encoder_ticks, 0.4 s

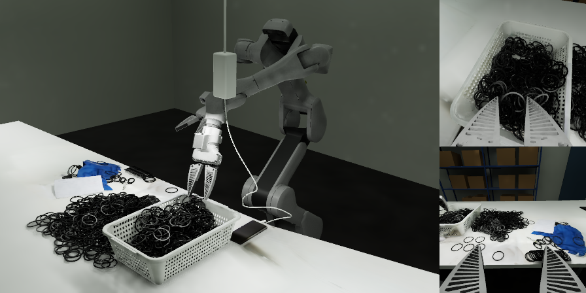R joints -128 3 8 -164 6 -18 5, 335 -260 217, 92 0 -38, -1 -100 -2, 119. L joints -55 27 126 -82 -160 7 55, 701 166 169, 48 16 -86, 30 -95 0, 52. Camera 1743 1194 879, -70 -62 -34, -66 75 0
589,2084,2138,187,2119,1846,2106,119,1426,2358,3483,1112,232,2124,2669,52

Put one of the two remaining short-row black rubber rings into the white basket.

589,2084,2138,187,2119,1846,2106,119,1453,2368,3498,1162,251,2127,2634,45
